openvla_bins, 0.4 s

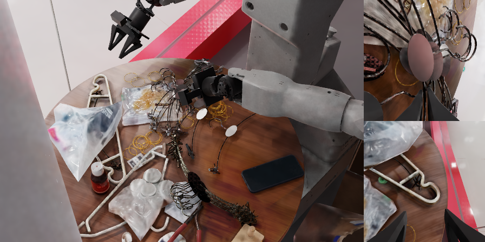R -199 -214 1839, -58 81 11, -72 -57 41, 44. L 37 -101 1838, -50 0 86, -32 -93 -19, 6. Camera 1459, 0 -59 -81

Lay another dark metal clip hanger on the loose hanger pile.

128 128 128 128 128 128 126 129 124 125 128 128 128 56
